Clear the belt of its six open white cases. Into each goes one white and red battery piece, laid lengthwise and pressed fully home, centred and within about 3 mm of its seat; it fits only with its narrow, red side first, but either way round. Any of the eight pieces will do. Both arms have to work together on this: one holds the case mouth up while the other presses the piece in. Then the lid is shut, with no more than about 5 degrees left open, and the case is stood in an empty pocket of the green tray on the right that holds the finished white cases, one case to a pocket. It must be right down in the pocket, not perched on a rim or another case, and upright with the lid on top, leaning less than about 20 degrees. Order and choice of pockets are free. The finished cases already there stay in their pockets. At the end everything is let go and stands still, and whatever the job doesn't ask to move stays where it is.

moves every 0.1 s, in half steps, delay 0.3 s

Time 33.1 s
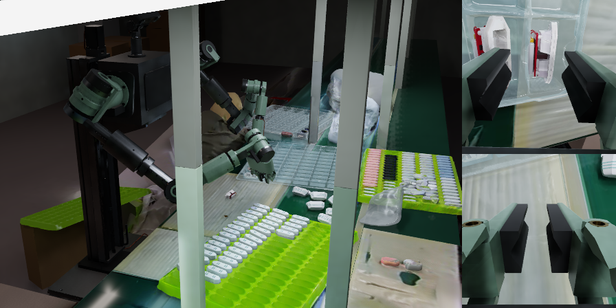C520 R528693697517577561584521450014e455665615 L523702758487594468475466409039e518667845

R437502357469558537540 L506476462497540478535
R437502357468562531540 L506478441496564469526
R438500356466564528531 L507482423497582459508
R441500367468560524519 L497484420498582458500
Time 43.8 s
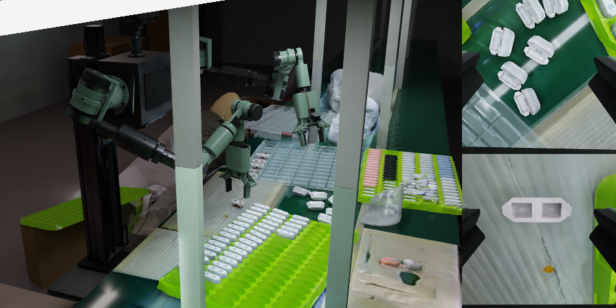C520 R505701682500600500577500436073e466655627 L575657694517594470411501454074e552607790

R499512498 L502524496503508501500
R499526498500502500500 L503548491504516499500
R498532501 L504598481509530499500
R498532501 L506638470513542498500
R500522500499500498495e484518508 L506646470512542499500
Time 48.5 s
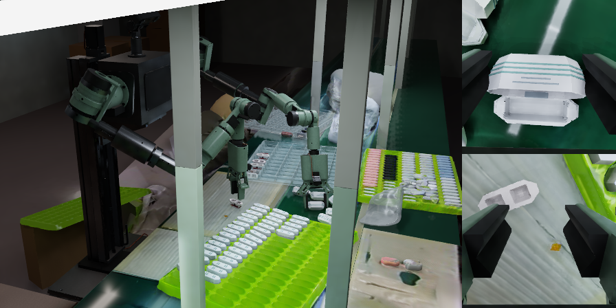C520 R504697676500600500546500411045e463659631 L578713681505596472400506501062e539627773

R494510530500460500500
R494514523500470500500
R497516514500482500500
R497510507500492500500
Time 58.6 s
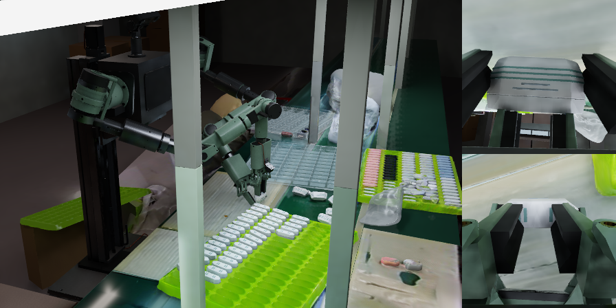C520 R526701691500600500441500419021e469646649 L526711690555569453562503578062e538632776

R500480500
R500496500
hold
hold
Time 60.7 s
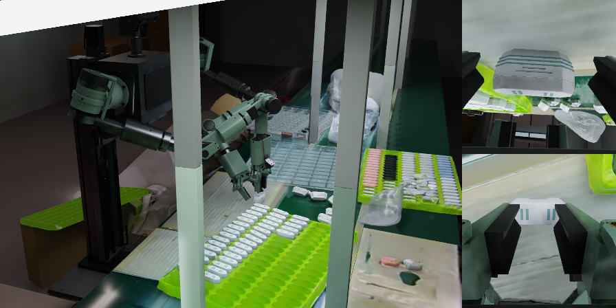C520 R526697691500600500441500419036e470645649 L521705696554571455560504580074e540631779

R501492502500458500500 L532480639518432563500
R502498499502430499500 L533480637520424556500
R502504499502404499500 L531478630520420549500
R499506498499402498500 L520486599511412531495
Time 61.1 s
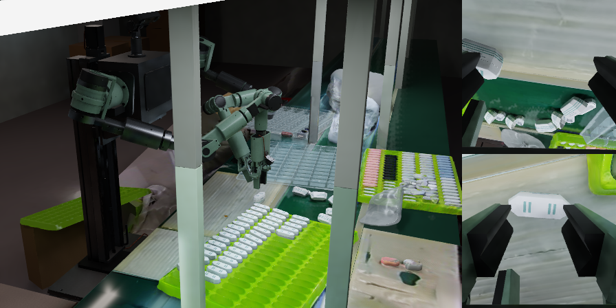C520 R526694691500600500451500413037e471643649 L523698717537590477527513595074e545630790

R502506499499402498500 L510492573502402513495e493534536
R502506499500400500500 L507498551498400504495e484546523
R500506500500400500500 L507502536496398498491
R500510500500426500500 L508500531496398493491
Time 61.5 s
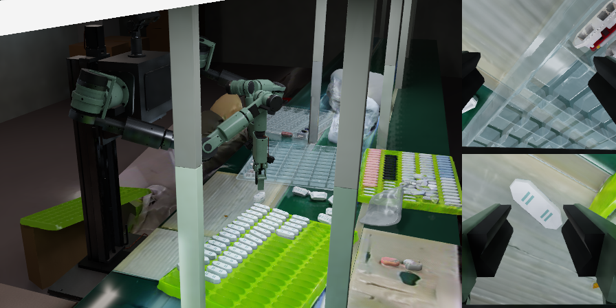C520 R525695691501600500532500405037e473642644 L530694743514599504449504586070e549630806

R502514499500452500500 L511500531497398492491
R502512499500476500500 L505502537497398492491
R500506500 L500502543498398489491
L495504551498398487491
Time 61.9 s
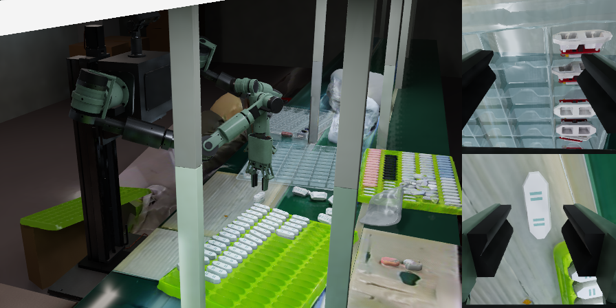C520 R526697691500600501580500440037e474642642 L532694751511599511403509521058e546638810

Re493506512 L490506557498398487491e466556518
Re493508514 L486512559499400484491e462560518
L485518558501400483491
L485524546501422487491
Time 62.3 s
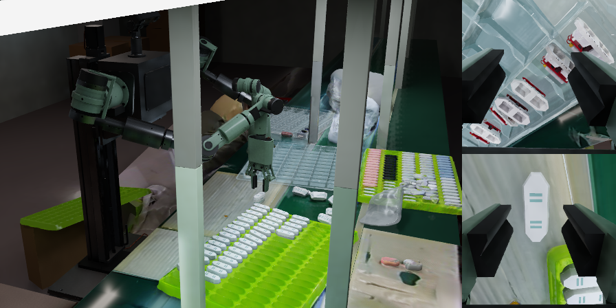C520 R526698691501600501581500441037e474642642 L532695761510598517414517451047e542645812

L483528535501444490491
L486522522499470496492
L488518508500494500500e501498516
L494510502e508490509
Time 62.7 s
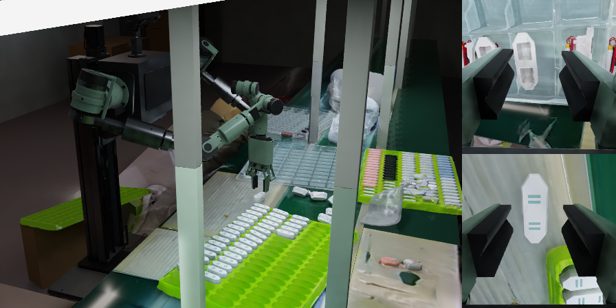C520 R526698691501600501581500441037e473643643 L529699772508597523467524409032e535655816

hold
hold
hold
R497512499 L503500505500500500505
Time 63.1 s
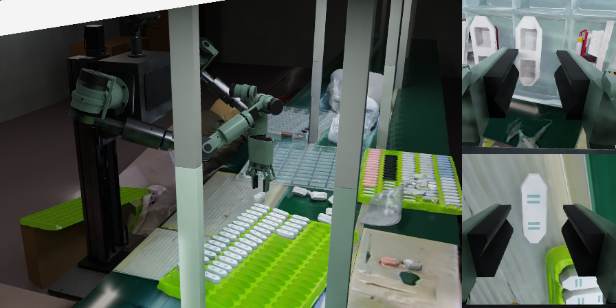C520 R526698691501600501581500441037e473643643 L527702774507597524474525407028e533657819

R494524499 L504500509500500500505
R496530501 L505500511500500500496
R496534501498500501500 L505500511501502502494
R497530499 L503500508501502502495
R500524500
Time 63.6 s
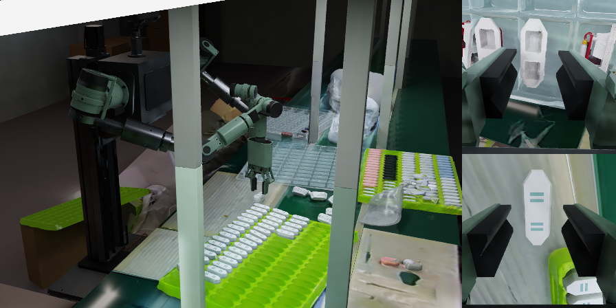C520 R525702691501600501581500441037e472645643 L528702775507597524475525406030e534656821

R500512500500500500495
R498502501500500500495 Le507492503
R500500500500500500495 Le507492503
R500500500500500500491
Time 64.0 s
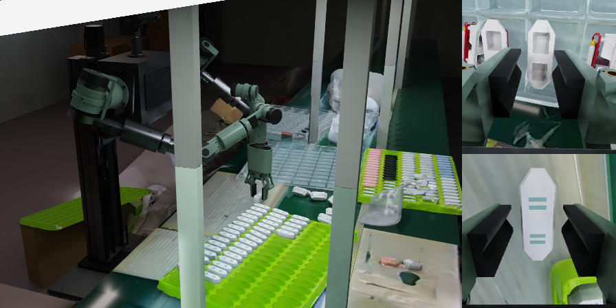C520 R525706691500600500581500441037e470647643 L528702776507597524474525407024e534656822

R500500500500500500491
R500500500500500500491
R500500500500500500491
R500500500500500500495
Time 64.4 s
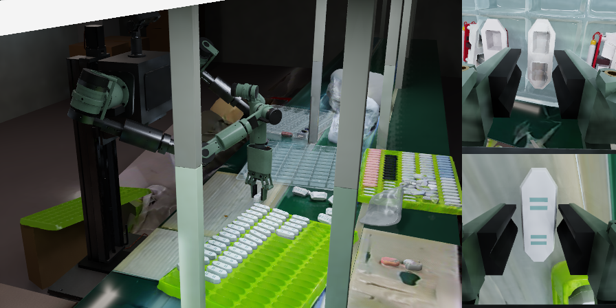C520 R525707691500600500581500441028e470647643 L528702776507597524473525407024e535655822

R500500500500500500495
R500500500500500500495
R500500500500500500506
hold
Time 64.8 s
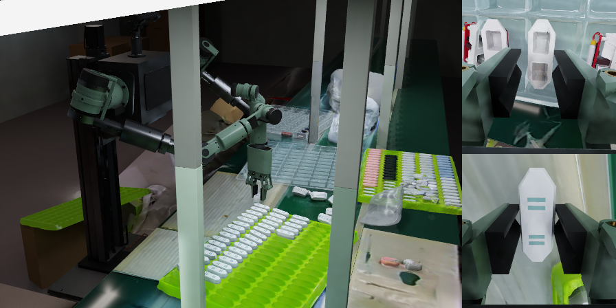C520 R525707691500600500581500441025e470647643 L528702776507597524473525407024e535655822

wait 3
R500488500 L500500500500500500511
R500478500 L500500500500500500511
R501454490500506500500
R504430481500510500500 L499500498499502498494
R511442433500532500500 L499500498499502498492
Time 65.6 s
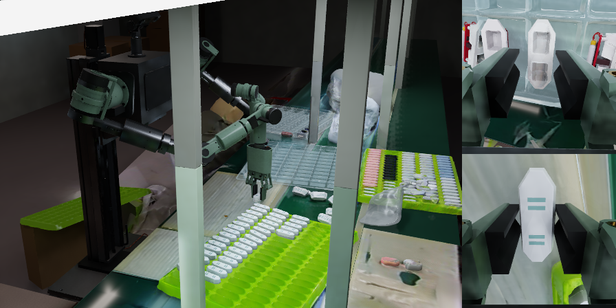C520 R525706691500600500581500441025e471647643 L528702776507597524474525407030e535655822

R515460389500554500500 L500500500500500500494
R519482358500566500500
R520496345500574500500e484526429
R521500340500576500500e483524434
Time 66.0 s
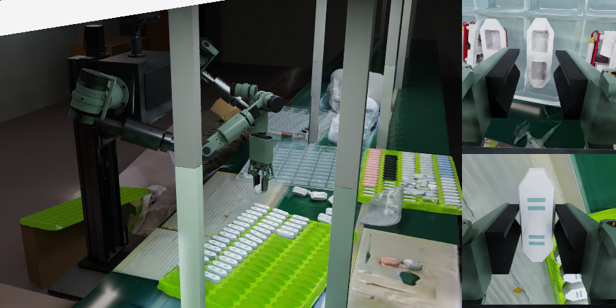C520 R527693678500600500564500423025e473644636 L528702776507597524473525407025e535655822

R521502340500578500500
R520502338500578500500
R518502339500576500500
R517512352500570500500
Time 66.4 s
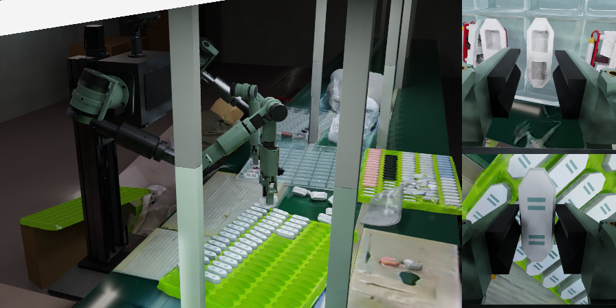C520 R532692644501600500511500401025e471648621 L528702776507597524473525407025e535655822

R518522364500564500500
R510522414498542501500
R505520456498520501500e496504493
R502512484500508500500
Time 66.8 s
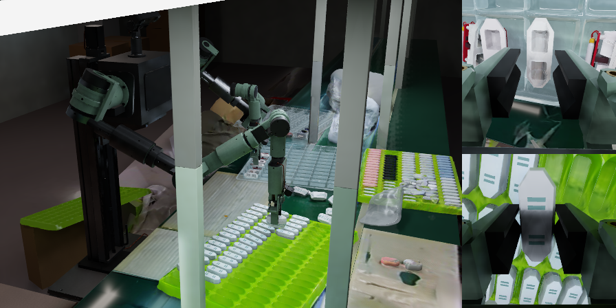C520 R536694612501600500457501410025e469648608 L528702776507597524473525407025e535655822

R499504496
hold
hold
R498508504502498496490 L500506500
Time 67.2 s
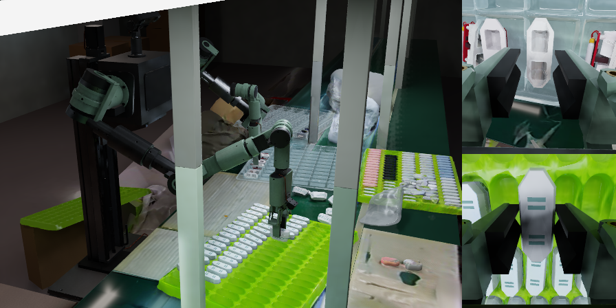C520 R536697606500600499448500414025e468648605 L528702776507597524473525407025e535655822

R493518507504498495490 L501512502499502503500
R493532504 L501516502
R497538502 L501516502
R498534501 L501510502
R498528501 L500504500
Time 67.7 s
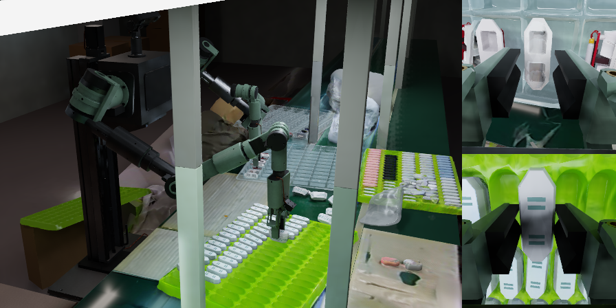C520 R535700607503600501449502414025e465651605 L528704776506597523472524407025e534655823

R498516501501500497514
R499508498501500497511
R500504500500500500509
hold
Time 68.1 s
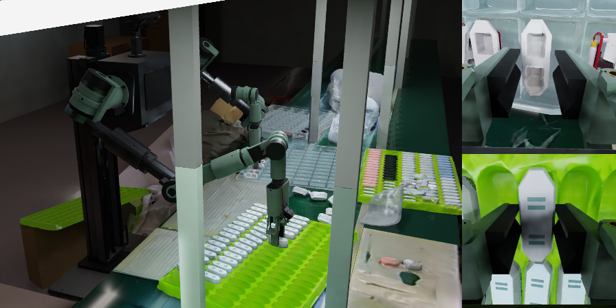C520 R535706607503600501449503414026e463654605 L528705776506597523472524407025e534656824

R500482500
R500464500
R502448499
R502438499 Le492508496
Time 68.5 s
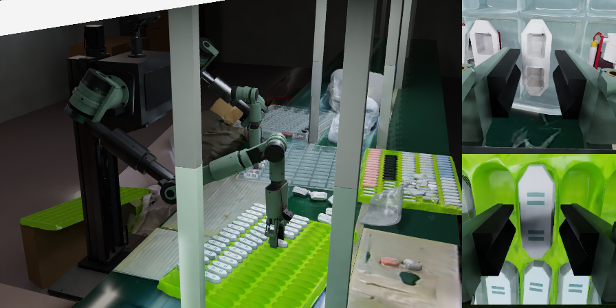C520 R535706607503600501449503414034e463654605 L528705776506597523472524407025e534656824

R502464499 Le492508496
R500492500
hold
hold
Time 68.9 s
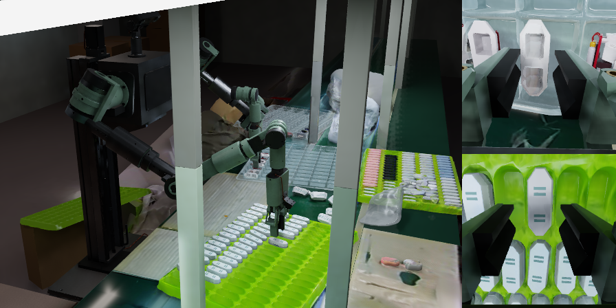C520 R536695607504600501450503414034e466650605 L528705776506597523472524407025e533657824

hold
L501500502
L501500504
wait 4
L501504502
